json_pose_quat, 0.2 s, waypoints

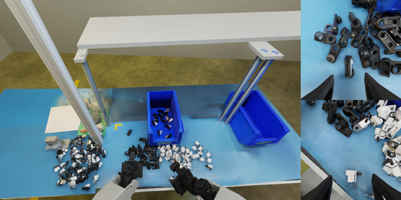R 367 -61 82, 45 42 -79, 67 -74 -1, 54. L 429 146 83, 58 -3 -82, -5 -100 0, 42. Base. Camera 158 61 909, 66 0 -75, 0 -100 0
{"right": {"position": [0.367, -0.061, 0.082], "rotation": [0.120, -0.882, -0.340, -0.303], "gripper": 0.054}, "left": {"position": [0.429, 0.146, 0.083], "rotation": [0.008, 0.953, -0.023, 0.303], "gripper": 0.042}, "base": [0.000, 0.000, 0.000]}

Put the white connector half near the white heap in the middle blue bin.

{"right": {"position": [0.371, -0.070, 0.062], "rotation": [0.101, -0.893, -0.332, -0.287], "gripper": 0.055}, "left": {"position": [0.431, 0.154, 0.062], "rotation": [-0.004, 0.959, -0.025, 0.282], "gripper": 0.034}}
